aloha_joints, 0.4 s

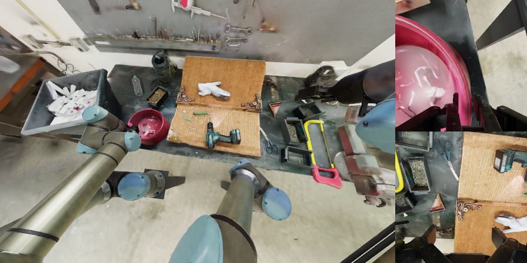R joints 45 -127 112 -96 -71 -41, 375 -365 409, 46 1 -89, 0 100 1, 88. L joints 93 -113 145 -123 -91 -68, 261 451 86, 0 -1 -100, -95 31 0, 26. Camera 72 -3 758, 37 8 -93, 10 -99 -5
[1.620, -1.970, 2.531, -2.150, -1.581, -1.191, 0.30, 0.791, -2.211, 1.949, -1.673, -1.239, -0.708, 1.00]

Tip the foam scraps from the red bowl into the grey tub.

[1.618, -2.010, 2.489, -2.061, -1.582, -1.193, 0.56, 0.791, -2.211, 1.949, -1.673, -1.239, -0.708, 1.00]
